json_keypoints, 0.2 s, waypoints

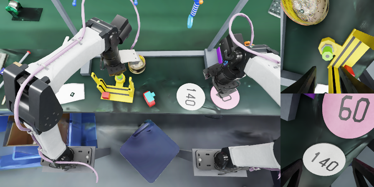R 292 -285 89, 2 -1 -100, -89 -46 -2, 75. L 348 115 108, 2 -1 -100, -93 -37 -1, 34. Camera 55 3 715, 30 2 -95, 2 -100 -2
{"right": {"points": [288.8, -283.9, 208.8, 333.7, -263.3, 89.6, 249.7, -306.7, 88.0]}, "left": {"points": [346.1, 116.2, 227.9, 323.1, 104.6, 107.6, 373.5, 124.9, 108.3]}}

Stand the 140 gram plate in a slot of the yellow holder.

{"right": {"points": [290.7, -281.3, 172.7, 336.3, -264.1, 53.1, 246.5, -296.8, 52.3]}, "left": {"points": [346.2, 116.1, 227.7, 322.7, 104.5, 107.4, 373.9, 125.0, 108.1]}}
